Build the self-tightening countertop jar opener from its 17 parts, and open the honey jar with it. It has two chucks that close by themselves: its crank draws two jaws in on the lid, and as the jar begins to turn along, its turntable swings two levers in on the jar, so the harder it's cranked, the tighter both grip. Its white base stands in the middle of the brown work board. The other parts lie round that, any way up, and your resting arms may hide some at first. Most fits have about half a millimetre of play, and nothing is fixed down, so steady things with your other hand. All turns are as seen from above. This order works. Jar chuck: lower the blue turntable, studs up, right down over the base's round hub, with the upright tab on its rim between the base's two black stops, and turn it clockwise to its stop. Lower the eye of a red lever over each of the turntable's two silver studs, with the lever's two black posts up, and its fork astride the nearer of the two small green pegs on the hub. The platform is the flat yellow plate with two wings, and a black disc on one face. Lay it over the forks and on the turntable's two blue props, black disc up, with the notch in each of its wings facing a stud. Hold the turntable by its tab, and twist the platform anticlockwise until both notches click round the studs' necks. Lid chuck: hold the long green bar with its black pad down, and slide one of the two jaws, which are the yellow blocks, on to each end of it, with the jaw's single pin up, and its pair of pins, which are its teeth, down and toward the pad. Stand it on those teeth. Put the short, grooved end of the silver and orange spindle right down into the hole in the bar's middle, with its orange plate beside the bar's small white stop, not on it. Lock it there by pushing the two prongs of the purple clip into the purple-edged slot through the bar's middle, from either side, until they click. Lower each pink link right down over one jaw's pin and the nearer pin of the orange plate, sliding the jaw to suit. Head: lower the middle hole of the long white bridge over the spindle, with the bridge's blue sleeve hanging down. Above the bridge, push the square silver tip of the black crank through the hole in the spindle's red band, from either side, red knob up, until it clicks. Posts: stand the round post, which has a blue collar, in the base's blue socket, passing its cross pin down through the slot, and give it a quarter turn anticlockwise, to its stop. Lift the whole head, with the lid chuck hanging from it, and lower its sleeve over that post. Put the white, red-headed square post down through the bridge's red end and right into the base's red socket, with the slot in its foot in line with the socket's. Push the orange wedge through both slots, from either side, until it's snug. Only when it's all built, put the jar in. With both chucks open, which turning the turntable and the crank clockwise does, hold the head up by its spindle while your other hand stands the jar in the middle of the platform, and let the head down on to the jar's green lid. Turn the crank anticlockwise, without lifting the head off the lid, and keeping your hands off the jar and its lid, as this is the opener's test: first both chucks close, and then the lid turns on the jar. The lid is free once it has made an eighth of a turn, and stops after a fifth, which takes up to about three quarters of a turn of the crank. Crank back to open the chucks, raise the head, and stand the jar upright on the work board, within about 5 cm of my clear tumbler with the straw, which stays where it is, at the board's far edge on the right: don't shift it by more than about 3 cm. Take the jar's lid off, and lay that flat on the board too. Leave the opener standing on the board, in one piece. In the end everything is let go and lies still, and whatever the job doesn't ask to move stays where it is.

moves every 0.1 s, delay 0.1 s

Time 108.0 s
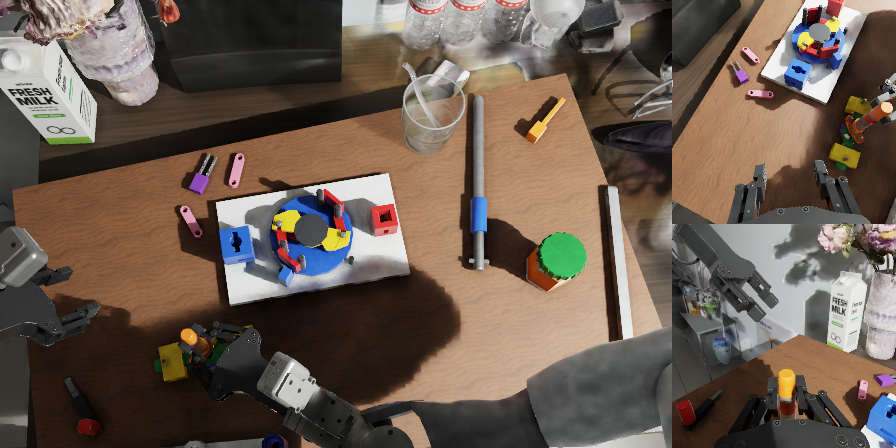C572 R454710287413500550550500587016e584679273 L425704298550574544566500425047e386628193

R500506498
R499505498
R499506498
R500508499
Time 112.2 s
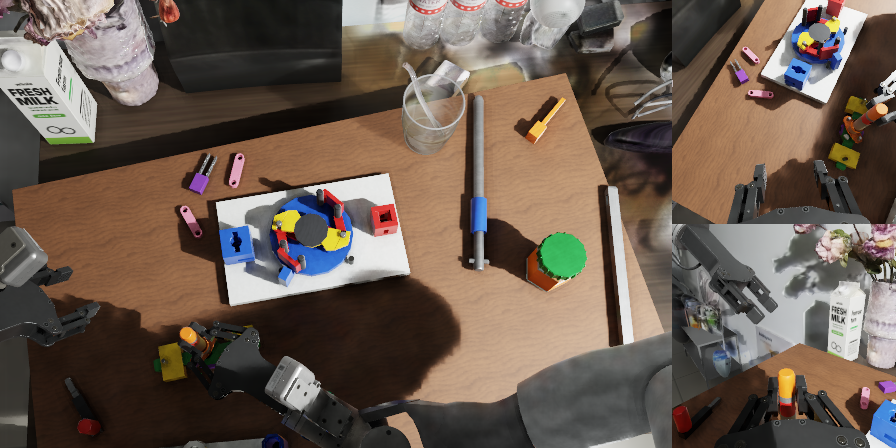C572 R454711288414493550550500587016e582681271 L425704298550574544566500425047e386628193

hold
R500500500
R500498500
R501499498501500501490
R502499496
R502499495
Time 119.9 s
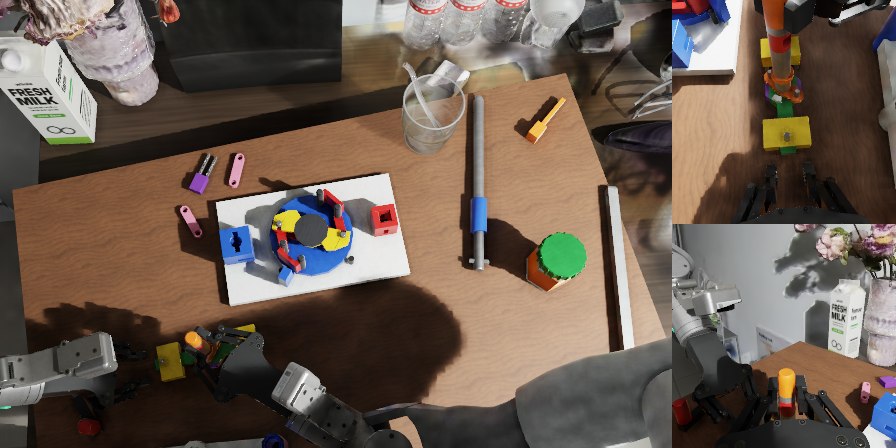C572 R455714287414491550550500587016e581682270 L436741281568571517524500403026e387637212

R501502500 L507502501
R501502500 L507502500
R501502500 L507501500
R501502500 L507501501
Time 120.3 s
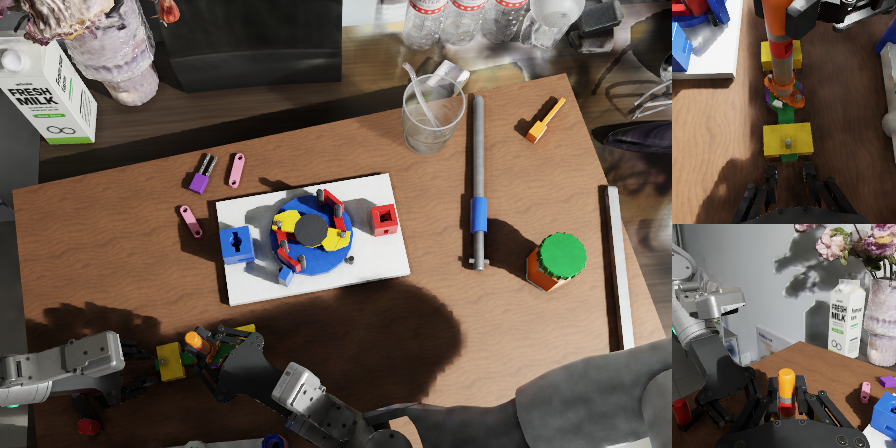C572 R455714287414491550550500587016e581682270 L438742281568571517524500403026e387638212

R501502500 L507500501
R501502500 L507500501
R500502500 L507499500
R500502500 L505499500
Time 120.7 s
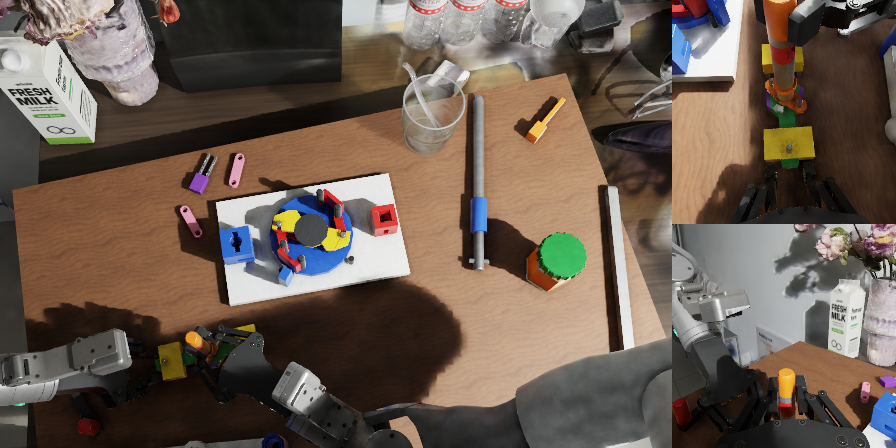C572 R455714287414491550550500587016e581682270 L440743282568572517525500403026e388638213

R500502500 L504499500
R500502500 L504499500
R500502500 L504499499
R500502500 L503499499
L502499500
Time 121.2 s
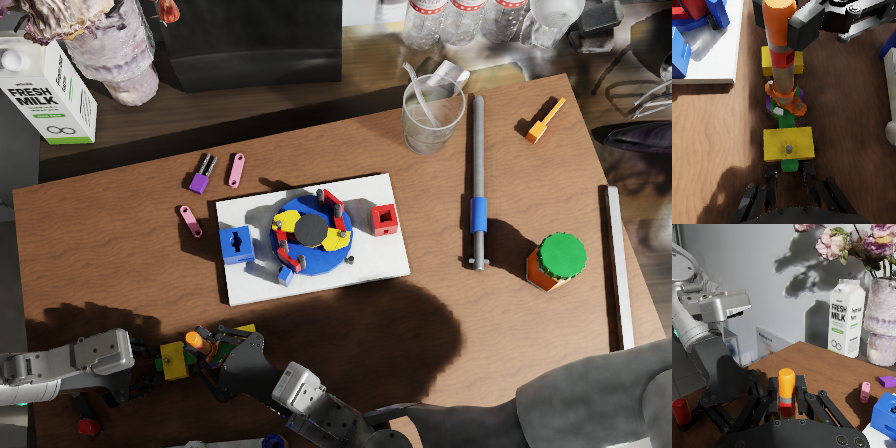C572 R455714287414491550550500587016e581682270 L440742282568572517524500403026e388638213

R500502500
R500502500
R500502500
R500502500
R500502500 L500500500500500499482
R500502500 L499500500500500499482
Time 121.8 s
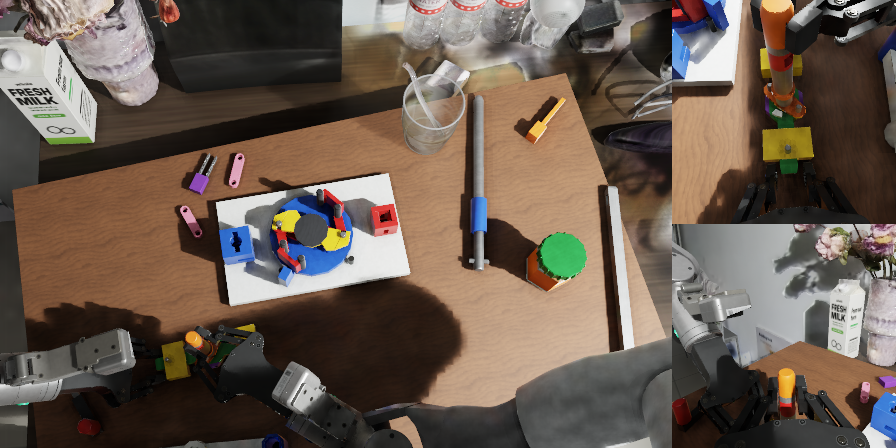C572 R455714287414491550550500587016e581682270 L441742282568571517524500403023e388638213

R500502500 L497501499500500500489
R500502500 L497501499500499500493
R500502500 L497501499500499500493
R500502500 L497501499500500500493
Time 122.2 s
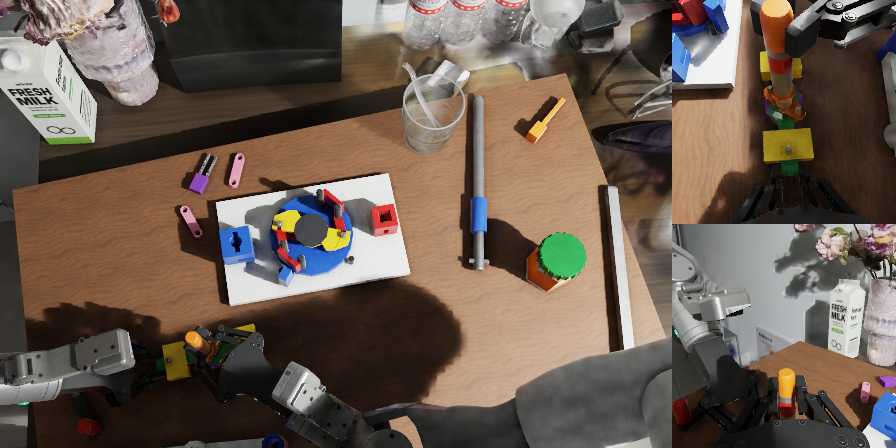C572 R455714287414491550550500587016e581682270 L441742282569571517524500403016e388638213

R500502500 L497501499
R500502500 L497501499
R501502500 L498501500
R501502500 L498501500
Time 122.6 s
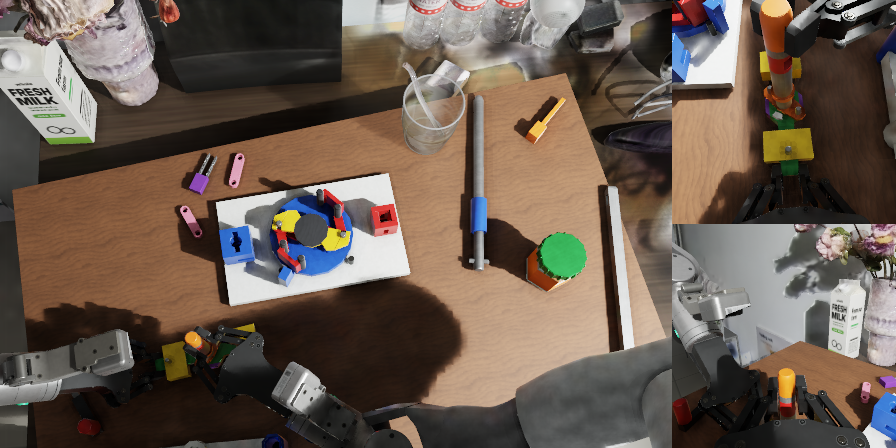C572 R455714287414491550550500587016e581682270 L441742282569570517524500403016e388638213

R501502500
R501502500500500500514
R501502500500500500508
R500501500500500500505
R499497499
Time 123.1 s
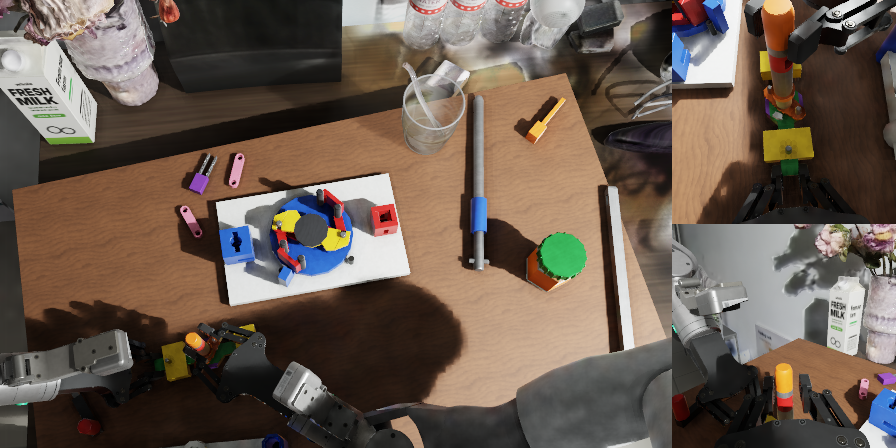C572 R455715287414492550550500587024e582682269 L441742282569570517523500403016e388638213

R499497499
R499497499
R506499496
R512500492
R521505488499497496500
R526506486498494492500
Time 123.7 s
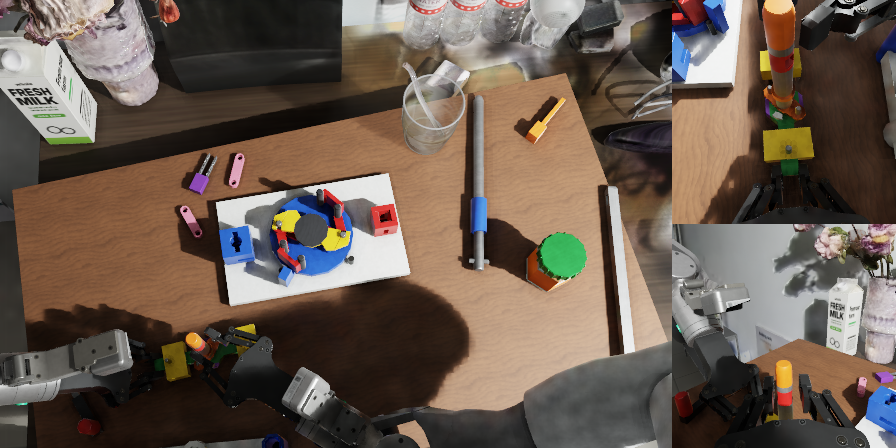C572 R459715285413492549549500587024e585681270 L441742282569570517523500403016e388638213

R527511495497488485500
R525514502497483479500
R525513511498482478500e535455516
R522513513497482478500e527459512
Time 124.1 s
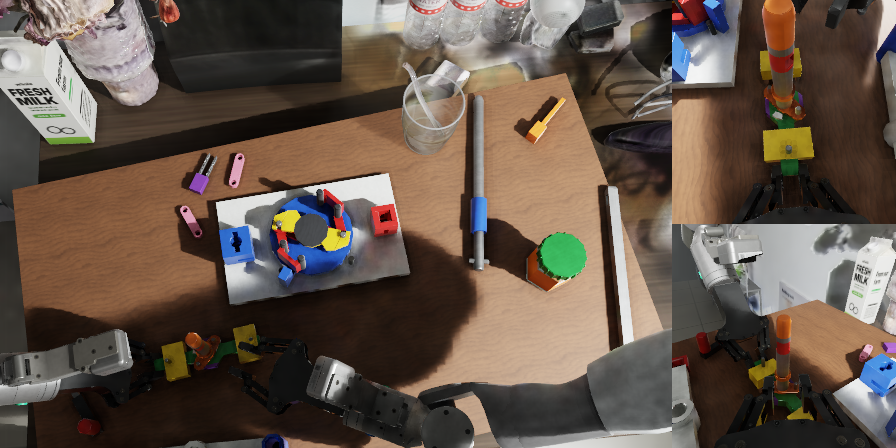C572 R469722282406517530530494595024e597669275 L441742282569570517523500403016e388638213

R520514518497482478500
R517513519498482479500
R515517520499483478500
R513521518498482478500
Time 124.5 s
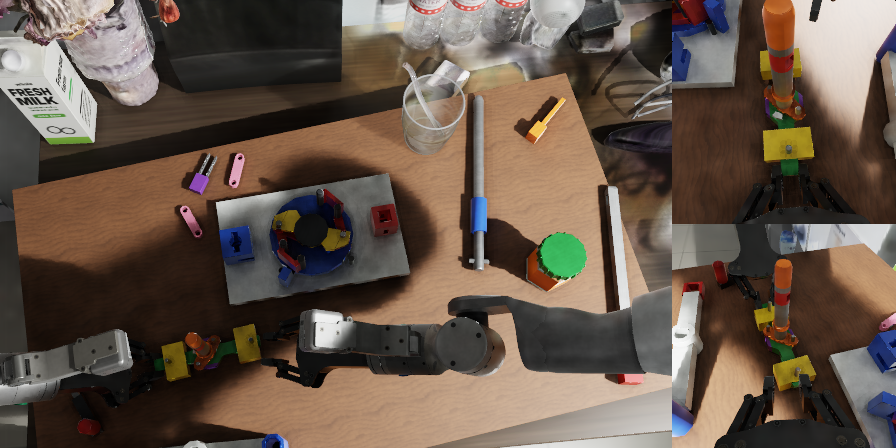C572 R477730286413548503500494600024e602654282 L441742282569570517523500403016e388638213

R504518514498484482500
R499517512499488484500
R494516505500493490500e477503510
R490513503500496496500e483509504
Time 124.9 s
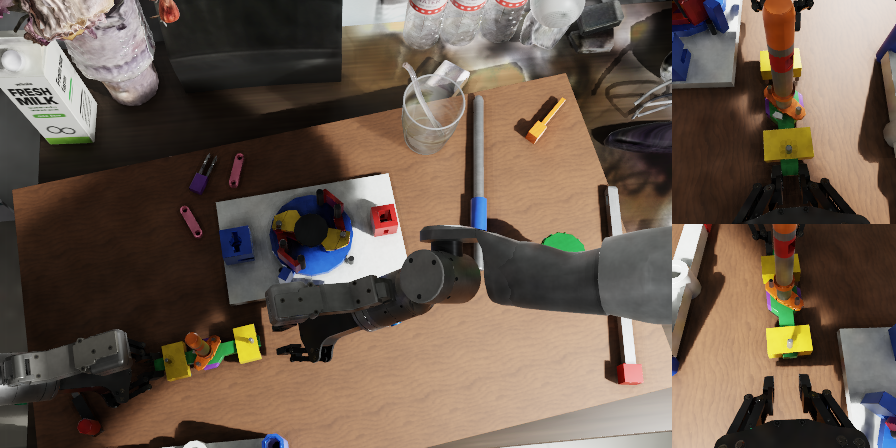C572 R479738290429569485479499598024e593649288 L441742282569570517524500403016e388638213

R494508500
R497502501
hold
hold
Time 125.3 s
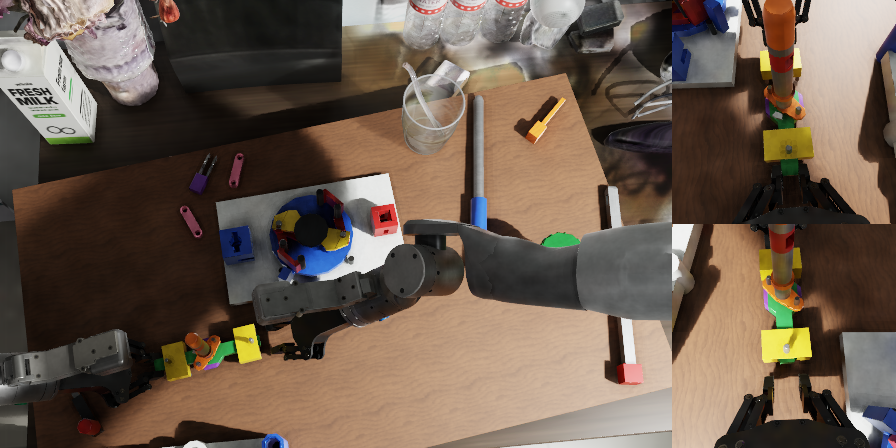C572 R477741291431570483476500597024e589650289 L441742282569570517524500403016e388638213

hold
R497501500
R495501499
R494501499
R494501500501499500500
R494501500
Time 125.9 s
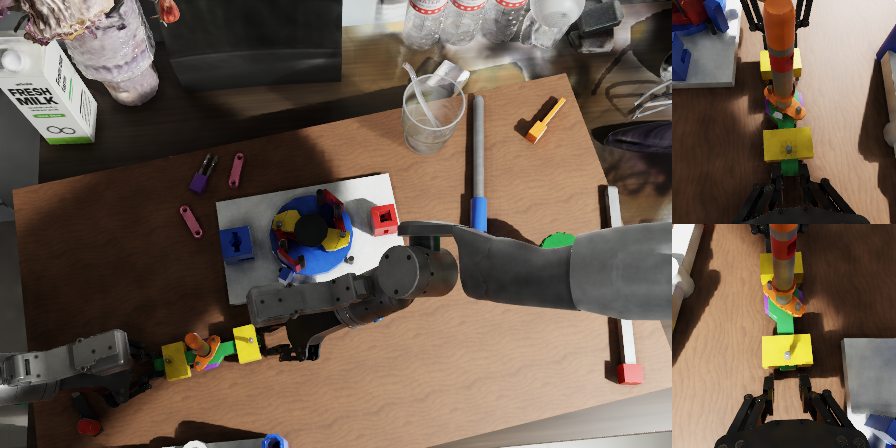C572 R475741290431570483476500597024e588651289 L441742282569570517524500403016e388638213

R494501500
R495500500
R495500499
R495500499
